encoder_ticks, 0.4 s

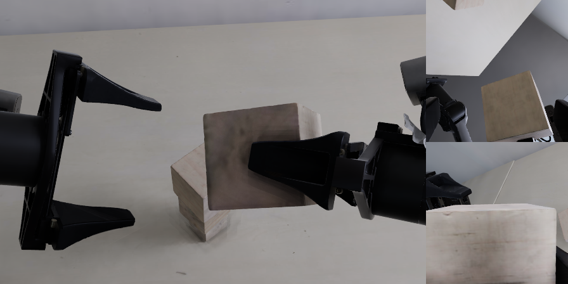R joints 20 63 -39 89 44 -48, 232 -58 312, 41 88 -24, 45 -43 -78, 80. L joints -9 77 -57 -66 67 -30, 248 73 295, 14 -88 -45, 63 -27 73, 99. Camera -18 12 686, 59 -3 -81, -5 -100 0
2273,2767,1603,3057,2545,1504,80,1946,2921,1402,1292,2814,1708,99

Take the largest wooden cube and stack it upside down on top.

2311,2781,1597,3111,2517,1463,38,1937,2905,1463,1139,2817,1598,100
